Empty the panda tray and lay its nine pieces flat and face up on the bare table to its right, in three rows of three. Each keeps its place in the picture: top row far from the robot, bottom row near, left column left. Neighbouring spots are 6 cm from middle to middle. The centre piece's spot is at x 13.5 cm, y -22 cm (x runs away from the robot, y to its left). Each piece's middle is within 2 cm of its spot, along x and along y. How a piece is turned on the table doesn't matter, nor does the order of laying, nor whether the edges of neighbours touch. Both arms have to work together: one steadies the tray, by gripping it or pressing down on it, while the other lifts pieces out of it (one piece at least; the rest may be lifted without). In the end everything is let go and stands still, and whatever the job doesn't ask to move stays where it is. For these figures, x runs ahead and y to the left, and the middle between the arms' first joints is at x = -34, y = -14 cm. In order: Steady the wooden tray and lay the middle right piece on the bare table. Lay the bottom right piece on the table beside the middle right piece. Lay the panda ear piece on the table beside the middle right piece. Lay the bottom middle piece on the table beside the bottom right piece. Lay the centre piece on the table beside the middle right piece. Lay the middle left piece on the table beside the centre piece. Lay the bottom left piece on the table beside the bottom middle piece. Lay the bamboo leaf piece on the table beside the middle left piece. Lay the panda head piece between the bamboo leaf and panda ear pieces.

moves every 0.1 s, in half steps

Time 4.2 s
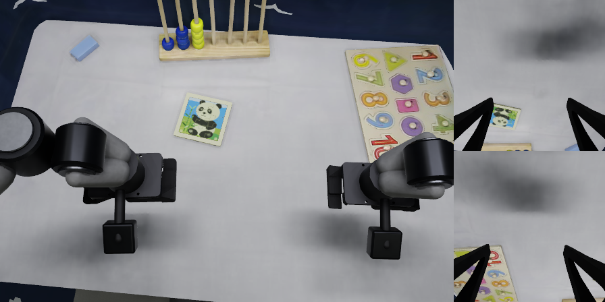C571 R559667289500600499400500504089e617609227 L466658288501600497400501498089e406593231

R488502509500502500460 L501502509501498496460
R475504512499502502460 L504502520502498494460
R449512531501504504460e475530536 L508514539505494487460
R432516548502506505460e463538551 L513522553507492481460e510534518
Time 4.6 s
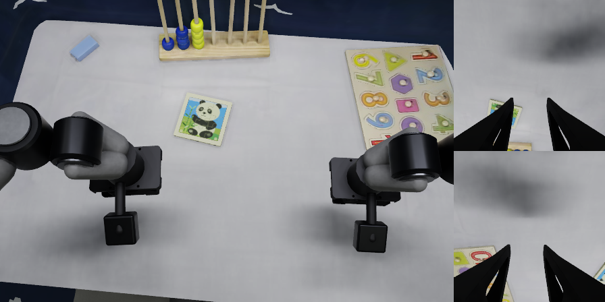C571 R553669292499600498400499505032e613613232 L466660293507600498400507495032e407597232

R409516568504508508475 L514534569507490475461e516552522
R395518578505510510490 L518538576505490472475
R377528578502510511500e416556577 L524542589509490467495
R370532580502510511500e410536581 L527548594510488465500
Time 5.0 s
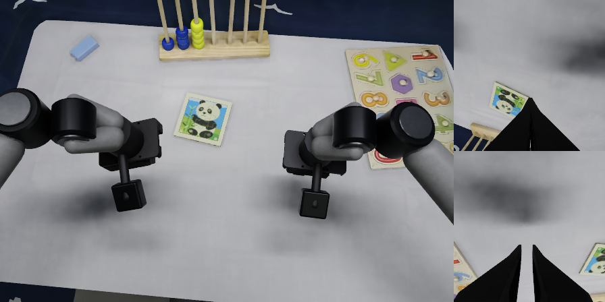C571 R535676306495600499401495513013e599625245 L469669308526596503404526488000e412610237

R369526590504510512500 L527552592508486465500
R367524591506510513500 L529552593508488465500
R367530577504510512500e395506569 L528546590508488465500
R372530570502508513500e399488566 L529544586507488467500
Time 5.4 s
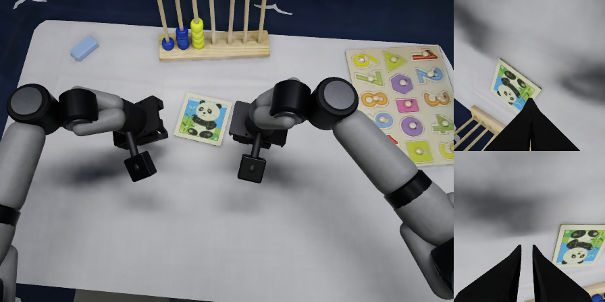C571 R512684322488599502403488521013e580629258 L472682325547588510415548481000e424627245

R396520568503508510500 L528536578508490471500
R409514561504508508500 L525532568506492477500
R427512538502504507500 L522516552506494483500
R448508526502502507500e453480524 L518506540506496487500
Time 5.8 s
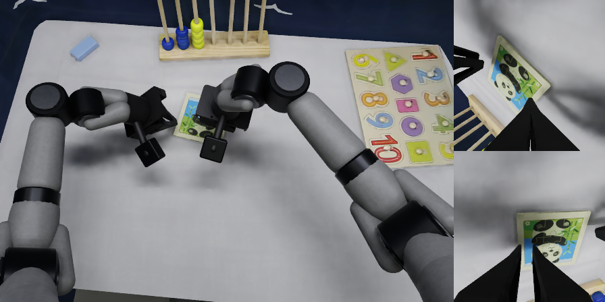C571 R497688333484599503405484525013e564627266 L475690335558580515424560477000e437633253

R474506514e480482514 L511504523505500493500e506482519
R492510506 L504504514e492476512
R494512500 L494502511
R492512497 L485504512503496503500
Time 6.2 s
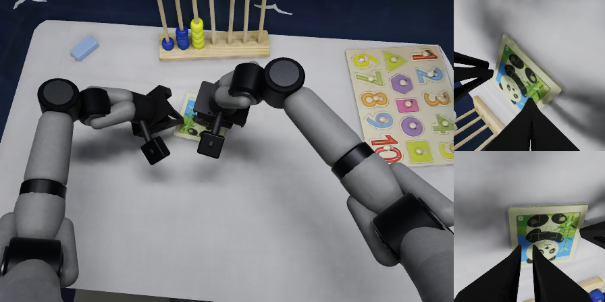C571 R496690335484599504405483525013e562625268 L478691336561578515425563479000e438632255

R491508495 L490502509
R491504495 L495498509e493490502
R493504495 L495496509
R493502495 L492496506
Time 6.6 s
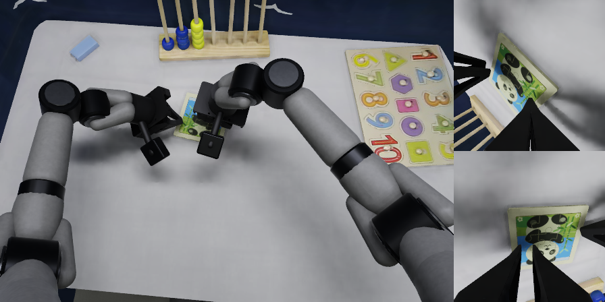C571 R496690335484599504405483526013e562625268 L477692336561578516425563478000e438631255

R493502495 L493492508
R493502495 L495492509
R494502498 L495494507
L499496504
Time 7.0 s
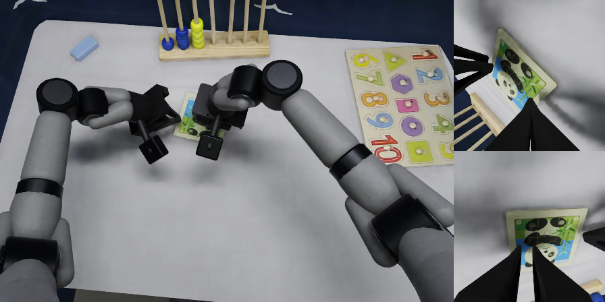C571 R495690334483599504405483525013e562625268 L476692337560578517425562478000e437631255

hold
hold
hold
R500506500 L500508506
R500510500501498498500 L500516513
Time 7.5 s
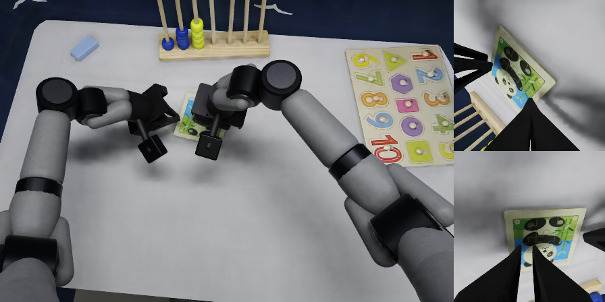C571 R495691334483599505405483525013e562625268 L475693338560578517425562477000e438630256

R498514499 L501518509
R499514497 L511510504
R497512497 L504508499e497488508
R499514497500496500500 L501512496e494486504
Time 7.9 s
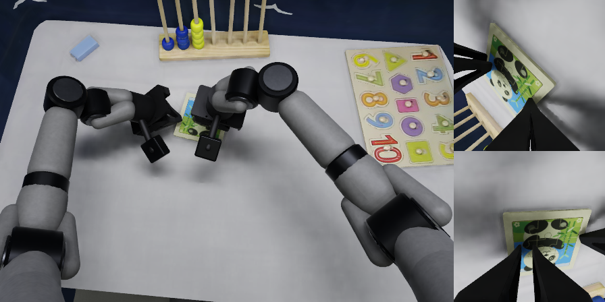C571 R495693335484599505405483525013e560626268 L477695339561578517425563478000e439629258

R499514497 L494516494
R499512497 L486520493
R497510497 L488524487
R498512495 L486528485
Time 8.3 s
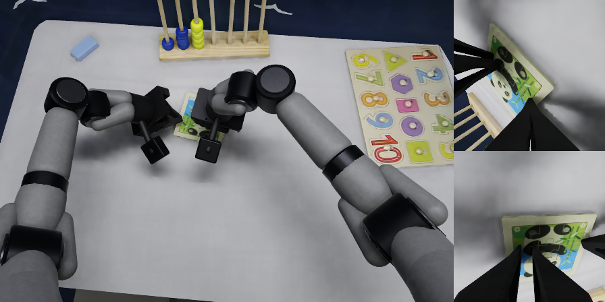C571 R494695335484599505404483524013e559626268 L476695339562576518427565479000e439628258

R491510497 L486526485
R486508497 L488524485498500506500
R491508497 L488524485495502507500
R496508494 L491524484495502507500e496492501
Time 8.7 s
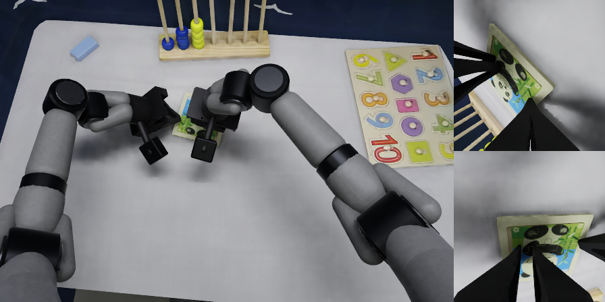C571 R492695335484599506404483523014e557625268 L475695339562576519426565480000e438628258

R502498494 L493524485494500504500e496492501
R508486496 L495524485495500502500
R515480495 L495524483495500502500
R523480495 L495524485495500507500
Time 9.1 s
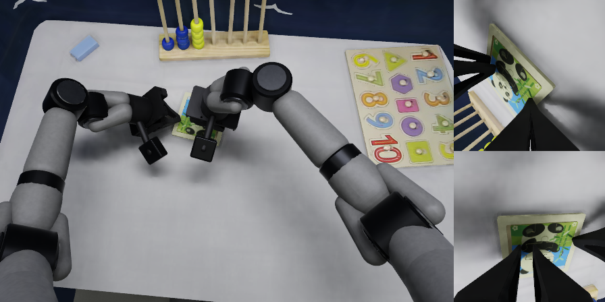C571 R492692334483598505404482523014e559625268 L475695339562576519427565480000e438627258

R525492494 L495524485495500507500
R523500495 L495524485494500504500
R513506498 L495524485
R507510498 L495524483495500502500
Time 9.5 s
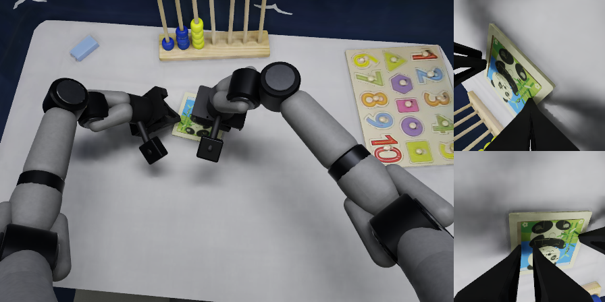C571 R495692334483598505404483523014e562626268 L475695339562576519427565480000e438627258

R504510499 L493524485496502505500
R507512498 L495524483496502505500
R503508499 L495524483494500504500
L495524485494500504500
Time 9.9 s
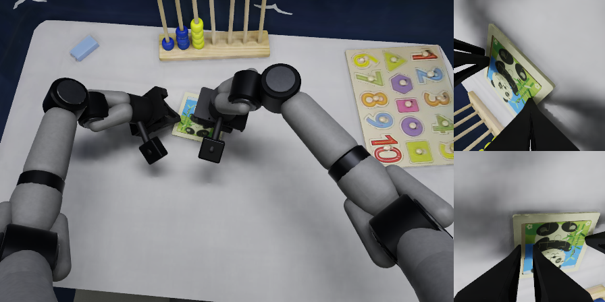C571 R496694334484599505404483523014e561626267 L475695339562576519426565480000e438627258

L495524483494500504500
L495524485494500504500
L495524483494500504500
L495524483494500504500
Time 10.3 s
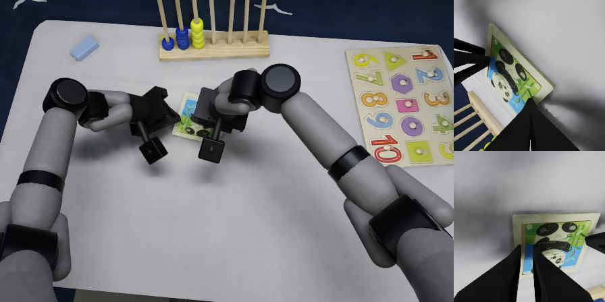C571 R496694334484599505404484523014e561626267 L475695339562576519427565480000e438627258

L495524483494500504500
L495524483494502504500
R496502501 L495524483494502504500
R494506500504500501500 L495524485496500505500
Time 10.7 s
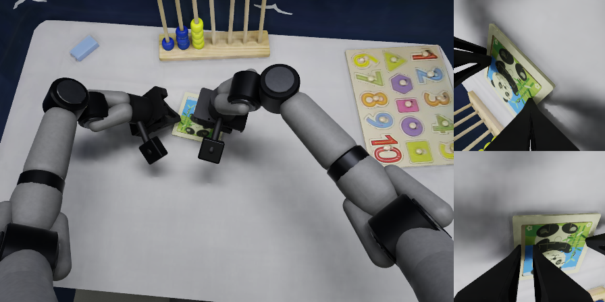C571 R496694334484599505404483523014e561626267 L475695339562576519427565480000e438627258

R496508501 L493524485496500505500
R501510498 L495524483494500504500
R502506501 L495524483494500504500
R502506501 L495524483494500504500
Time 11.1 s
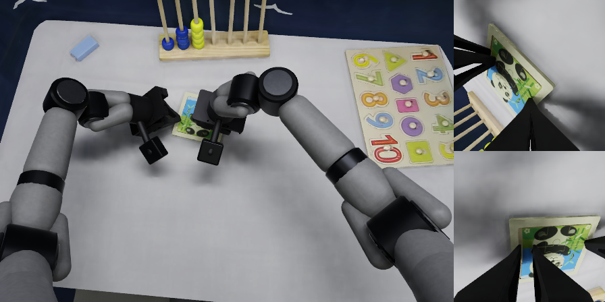C571 R495695334483598506404482523014e561627267 L475695339562576519426564480000e438627258

R502506501 L495524483495500502500
R503506499 L495524483495500502500
R503504499 L495524483495500502500
R503504499 L495524483494500504500
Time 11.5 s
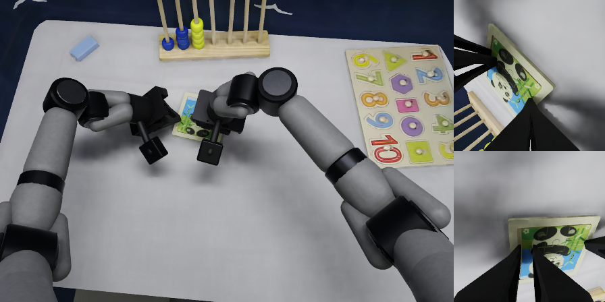C571 R495695334483598506404482523014e561627267 L475695339562576519426565480000e438627258

R504504499 L495522485494500504500
R503504499 L495522485494500504500
R503504499 L495524483
R504504499 L495522485
R503502499 L495522485
L495522485
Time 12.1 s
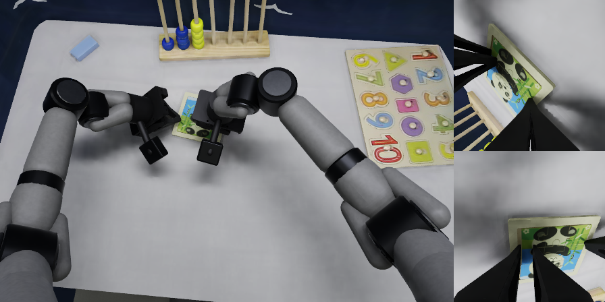C571 R495695334483598506404482523014e561627267 L475695339562576519426564480000e438627258

L495522485
R494502500500496500500 L496526482
R490502499500494500500 L496530480
R489500500500492500500 L498530480
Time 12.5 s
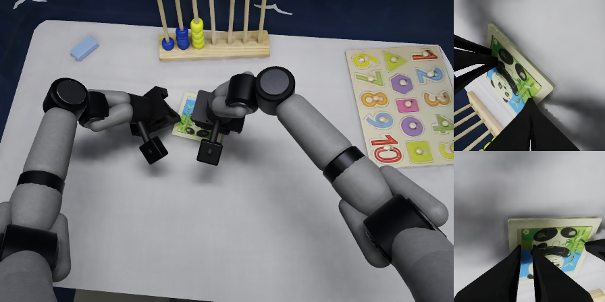C571 R495696334484599506404483520014e559626268 L475695339561577519426564480000e438627258

R485500501499492502500 L501528479
R485498501498488493500 L499528478
R486496497498482482500 L500530477495502502500
R488494498497488478500 L502530477495502502500
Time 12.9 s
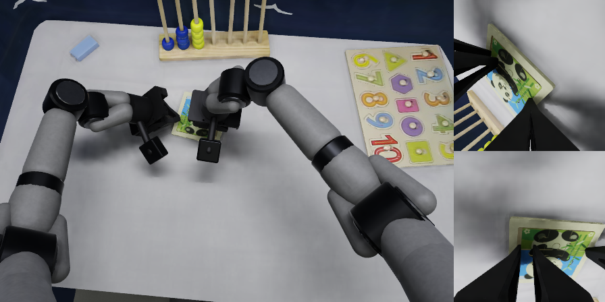C571 R494696335493600504401493513014e553621271 L475695339561576520426564480000e437627258

R488492498497496478500 L502530477493502502500
R488492498496498475500 L502530477493502502500
R486490497497498473500 L499530478492502504500
R486492497496500486500 L496530480494502506500
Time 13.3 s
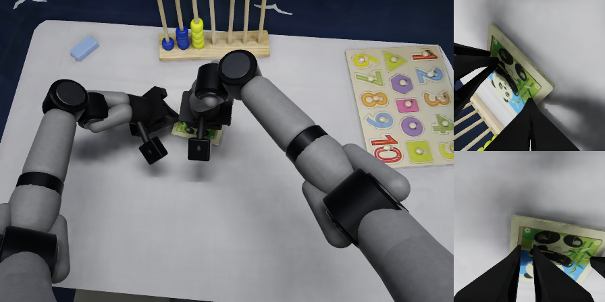C571 R494695335512599502401511511015e544616273 L475695339562576521427565480000e437627258

R486494497 L496530480494502506500
R488496498 L496530480494502506500
R488494498 L497530478494502506500
R490494499 L496530480494502506500
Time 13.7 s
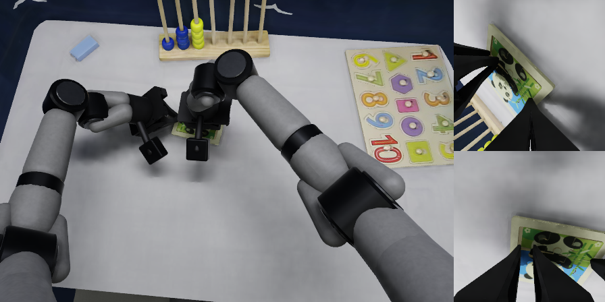C571 R494695334513599501402513512015e543615273 L475695339562576520426565480000e437627258

R489494500 L499530478494502504500
R490496499 L499530478494502504500
R488494498 L497530478492502504500
R488494498 L500530477492502504500
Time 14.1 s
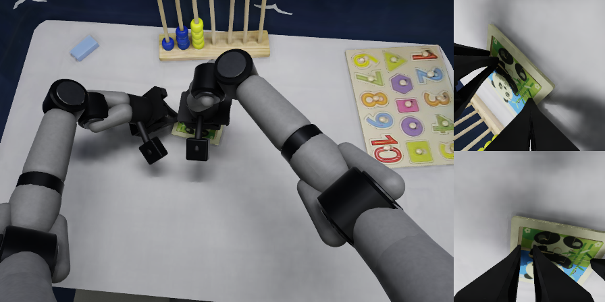C571 R494695334513599501402513512015e543615273 L475695339562576520427565480000e437627258

R490496499 L496530480494500504500
R492498497 L496530480494502506500
R492496499 L500530477492502504500
R492496499 L499530478492500504500
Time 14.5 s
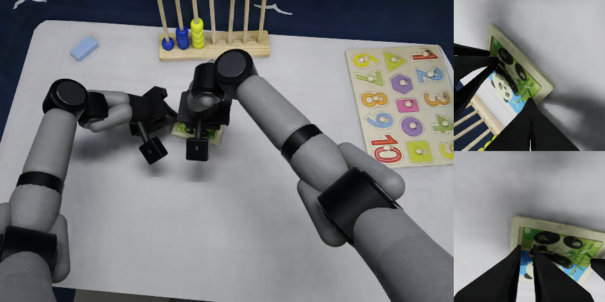C571 R494695334513599501402513512015e543615273 L475695339561576520426565480000e437627258

R492496499501500503493 L496530480494500504500
R492496499501500503493 L497530478492502504500
R497498497 L500528477492502504500
R499498496 L496530480494500504500
